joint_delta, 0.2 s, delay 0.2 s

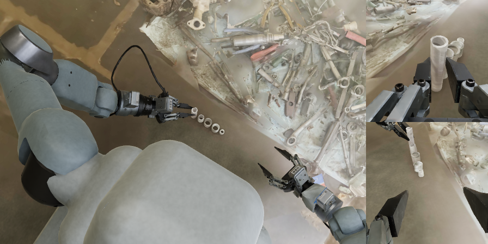R joints -38 32 -57 75 37 36 -25, 297 -142 114, 24 87 -44, 96 -26 0, 70. L joints 30 -39 83 -73 -44 -43 -4, 305 126 68, 45 -78 -44, -87 -50 -1, 18. Camera 55 8 1467, 15 9 -99, 52 -85 0

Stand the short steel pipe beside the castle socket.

R500500500500500500500501 L524501461506503511521517
